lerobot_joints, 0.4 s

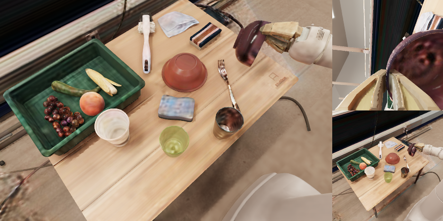R joints -62 55 57 115 -41 -38 -113, 453 -258 179, 95 31 -6, -1 -15 -99, 8. Camera 297 271 618, 33 -31 -89, -69 -72 -1
{"j1.pos": -61.8, "j2.pos": 55.1, "j3.pos": 56.5, "j4.pos": 114.6, "j5.pos": -41.3, "j6.pos": -37.5, "j7.pos": -113.5, "grip.pos": 5}

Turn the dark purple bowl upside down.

{"j1.pos": -62.7, "j2.pos": 68.3, "j3.pos": 57.2, "j4.pos": 109.8, "j5.pos": -46.8, "j6.pos": -49.0, "j7.pos": -114.6, "grip.pos": 0}
